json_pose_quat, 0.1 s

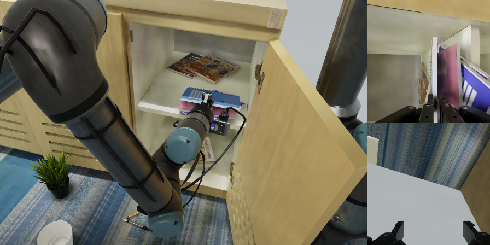R 364 -852 870, 47 -2 -88, 2 100 -1, 88. L 356 -199 520, 88 -41 -25, -23 8 -97, 9. Camera -326 -4 1006, 77 -13 -63, -11 -99 6
{"right": {"position": [0.364, -0.852, 0.870], "rotation": [0.241, 0.010, 0.970, -0.009], "gripper": 0.088}, "left": {"position": [0.356, -0.199, 0.520], "rotation": [0.324, -0.433, 0.660, -0.521], "gripper": 0.009}}

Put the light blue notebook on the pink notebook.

{"left": {"position": [0.355, -0.199, 0.518], "rotation": [0.325, -0.433, 0.661, -0.521], "gripper": 0.000}}
